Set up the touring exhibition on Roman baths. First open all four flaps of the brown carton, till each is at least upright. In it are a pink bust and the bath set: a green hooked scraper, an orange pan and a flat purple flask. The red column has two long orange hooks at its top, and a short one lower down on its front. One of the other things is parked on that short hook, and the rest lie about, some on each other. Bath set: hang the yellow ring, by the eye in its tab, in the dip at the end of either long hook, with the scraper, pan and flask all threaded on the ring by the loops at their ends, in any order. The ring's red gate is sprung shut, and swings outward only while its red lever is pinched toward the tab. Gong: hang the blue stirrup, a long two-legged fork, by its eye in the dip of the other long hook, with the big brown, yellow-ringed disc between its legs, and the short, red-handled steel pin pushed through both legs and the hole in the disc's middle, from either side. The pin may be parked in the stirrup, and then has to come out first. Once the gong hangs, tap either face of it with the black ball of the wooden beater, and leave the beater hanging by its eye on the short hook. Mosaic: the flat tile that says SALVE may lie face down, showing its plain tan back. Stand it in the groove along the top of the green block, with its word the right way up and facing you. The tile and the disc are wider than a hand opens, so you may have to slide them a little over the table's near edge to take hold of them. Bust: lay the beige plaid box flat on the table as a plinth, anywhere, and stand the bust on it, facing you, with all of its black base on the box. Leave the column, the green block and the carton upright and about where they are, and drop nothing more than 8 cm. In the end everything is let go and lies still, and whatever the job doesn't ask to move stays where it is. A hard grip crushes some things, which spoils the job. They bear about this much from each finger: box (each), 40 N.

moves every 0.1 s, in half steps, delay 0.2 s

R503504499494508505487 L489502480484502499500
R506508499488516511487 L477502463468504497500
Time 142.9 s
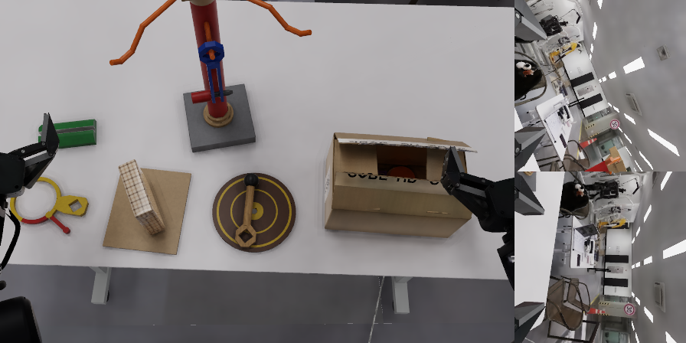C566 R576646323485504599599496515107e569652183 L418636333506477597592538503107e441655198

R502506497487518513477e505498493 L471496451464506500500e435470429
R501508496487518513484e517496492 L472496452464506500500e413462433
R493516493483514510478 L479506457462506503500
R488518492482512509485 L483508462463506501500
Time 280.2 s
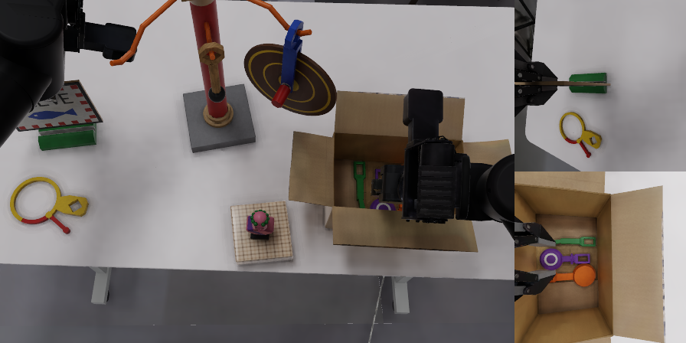C566 R556694319503595531600500491034e603632238 L412679358467594496511500401005e418611276

R498514503 L499506502
R499514504 L499506502501498503496e504490508
R499514504 L498506503e504490508
R498508503 L495500504
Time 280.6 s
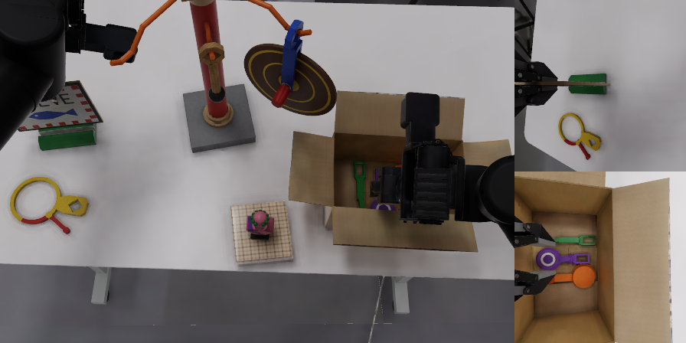C566 R556697320503595530600500491034e602633238 L413681358467594496512500401005e418611277

L496500502
hold
hold
hold
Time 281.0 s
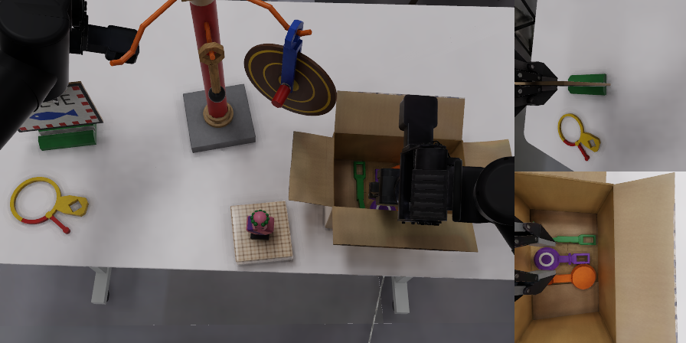C566 R556698320503595530600500491034e601633238 L412681358466594496512500401005e419610277

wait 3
L500510500
L502520501498502499496
L503524499
L501520498
L499512497
L499512497
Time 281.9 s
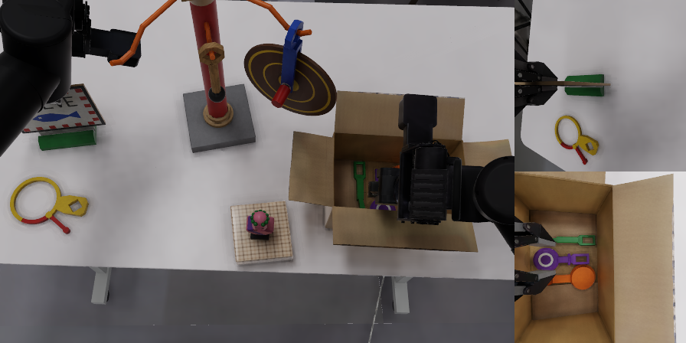C566 R556698320503595531600500492034e601633239 L413684359466594496511500401005e421611278

L498514499
L499514497
L499516497
L499516497
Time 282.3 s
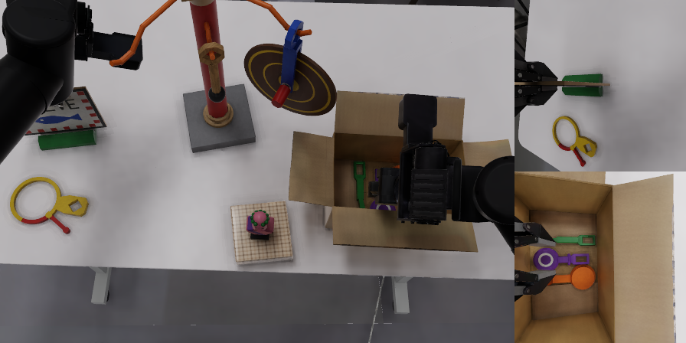C566 R556698320503595531600500492034e601633239 L413686359466594496511500401005e423612278

L499512497
L499506497
hold
hold
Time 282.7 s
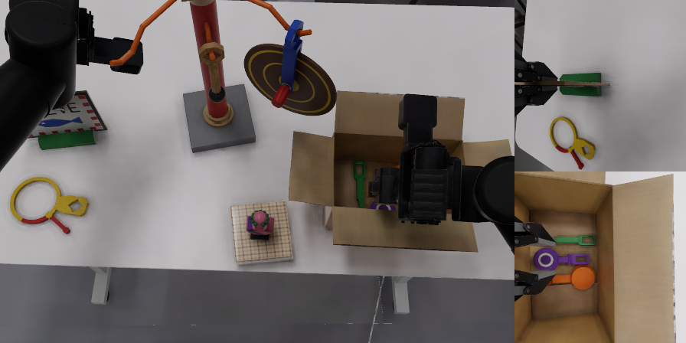C566 R556698320503595531600500492034e601633239 L413688359466594496511500401005e423612278

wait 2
R502526508 L498502499500500500530
R501552516 L500502500500500500530
R501556513500498500500 L500500500500500500523
R502548511 L500500500500500500506
R502540511 L510472500
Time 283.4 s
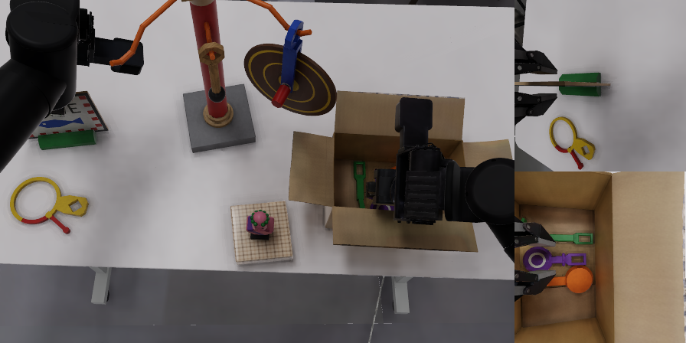C566 R556705323502595531600500492034e599634240 L413688359466594496511500401031e423612278

R500536510 L521444502
R499522504 L517456507
R501508498 L514460507502504501500
L514454500502508501500
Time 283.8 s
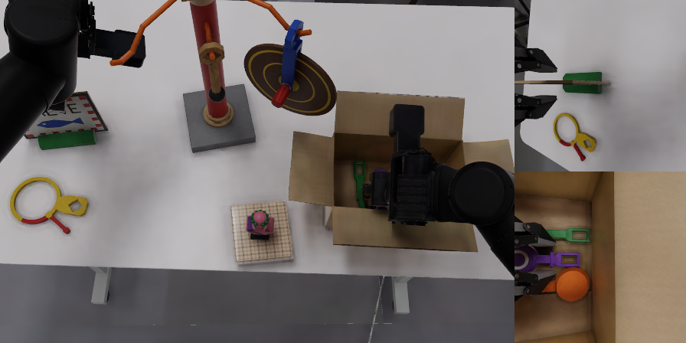C566 R556713325502595531600500493035e596634242 L415682359466594495512499401034e421611278

R500500500500500500465 L512456503507518500500
R500500500500500500465 L506470499509526501500
R500500500500500500478 L502482494509532501505
R500500500500500500477 L502488494510536500505
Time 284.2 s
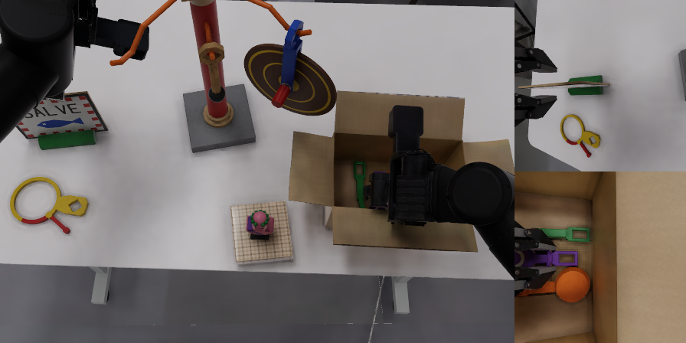C566 R556713325502595531600500493023e596634242 L417674359466594501502502400034e415609276

R500500500500500500477 L500490493510536500506
L500492490510536500500
L500494490511536502505
L500494490509536504500
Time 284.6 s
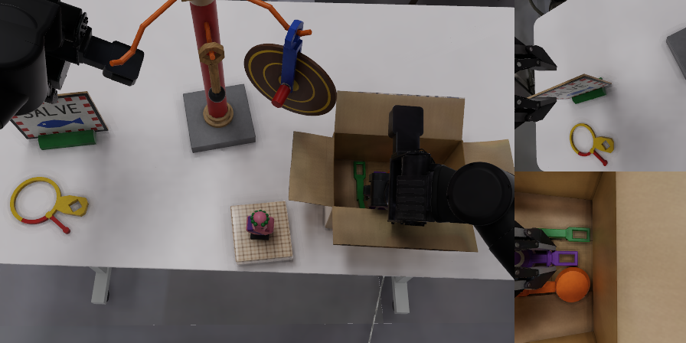C566 R556713325502595531600500493024e596634242 L417672358468593519474511404040e403607268

R500476500 L500494490507538505500
R500454500 L498496489505538506500
R502434504 L497496491505532506505
R504426505 L498498492504528505505
